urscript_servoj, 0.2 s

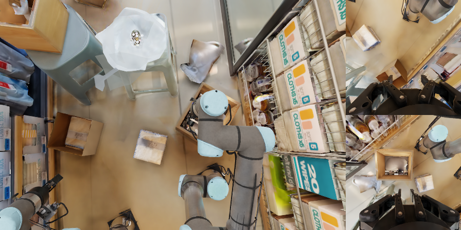R joints 60 -106 85 -72 -84 -61, 396 -341 458, 10 7 -99, -53 85 0, 32. L joints 71 -113 98 -87 -84 -35, 401 339 424, 23 4 -97, -28 96 -3, 88. Camera 316 -200 1341, 12 -6 -99, -46 -89 0
servoj([1.0527, -1.8504, 1.4823, -1.2599, -1.4616, -1.0676]) # right
rq_move(162) # right
servoj([1.2353, -1.9715, 1.7096, -1.5238, -1.4586, -0.6096]) # left
rq_move(0) # left

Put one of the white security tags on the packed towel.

rq_move(161) # right
servoj([1.2327, -1.9764, 1.7120, -1.5191, -1.4571, -0.6062]) # left
